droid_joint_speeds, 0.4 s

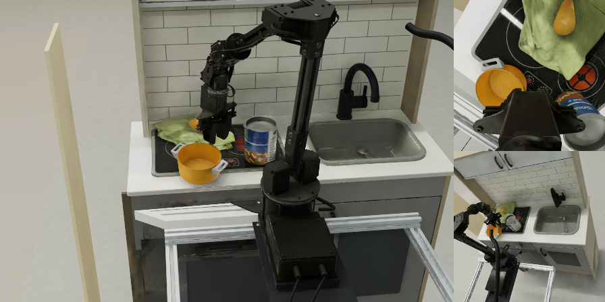R joints 26 -6 42 5 51 -16, 205 106 130, 2 7 -100, 62 -78 -4, 25. Camera -827 203 719, 85 -10 -52, -11 -99 0

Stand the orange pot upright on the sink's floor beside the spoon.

[0.02, -0.05, 0.11, 0.01, -0.05, -0.02, 0.57]
